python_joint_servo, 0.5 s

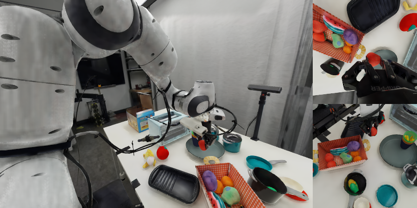R joints 9 16 -5 -123 7 146 4, 595 49 177, 10 6 -99, 9 99 7, 42. Camera 110 -280 590, 52 80 -29, 82 -56 -9
arm.servo_j([0.154, 0.279, -0.084, -2.153, 0.127, 2.556, 0.076])
arm.gripper.move(0.042)

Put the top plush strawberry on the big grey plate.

arm.servo_j([0.167, 0.485, -0.030, -1.907, 0.136, 2.520, 0.018])
arm.gripper.move(0.002)
